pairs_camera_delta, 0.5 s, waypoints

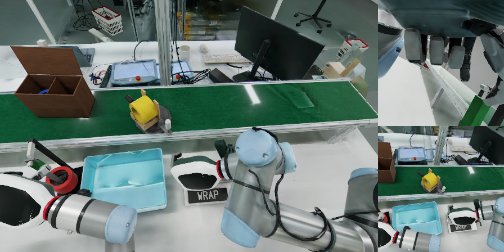R -6 145 692, -10 -4 99, -99 5 -10, 39, tips 30 84 193, 32 140 197, 32 113 125, 3 132 142, -23 143 118. L -470 140 539, -40 -38 83, -91 28 -30, 42, tips -21 89 196, -24 145 201, -19 114 125, -3 124 104, 16 127 84. Camera 818, 6 -56 -83

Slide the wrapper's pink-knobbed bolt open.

R: position x=+1 y=+3 z=+1 rotation rx=-0.3 ry=+0.4 rz=+0.2 grip=+6 thumb thumb_x=+0 thumb_y=+1 thumb_z=+0 index index_x=+0 index_y=-1 index_z=+0 middle middle_x=+0 middle_y=+0 middle_z=+0 | L: position x=+0 y=+0 z=+0 rotation rx=+0.0 ry=+0.1 rz=+0.1 grip=+6 thumb thumb_x=+0 thumb_y=+0 thumb_z=+0 index index_x=+0 index_y=+0 index_z=+0
